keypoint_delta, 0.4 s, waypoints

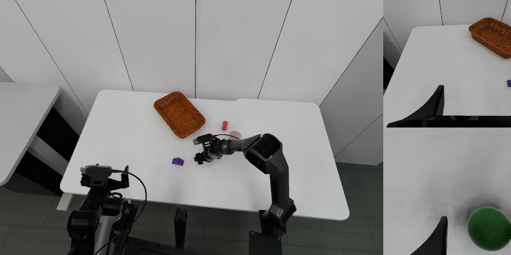R 61 984 466, -9 96 25, 95 1 31, 67. L -294 712 298, 2 47 89, 100 5 -5, 100. Camera 1012, -1 83 55, 100 2 0

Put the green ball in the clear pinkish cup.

R503501501538501510469499488
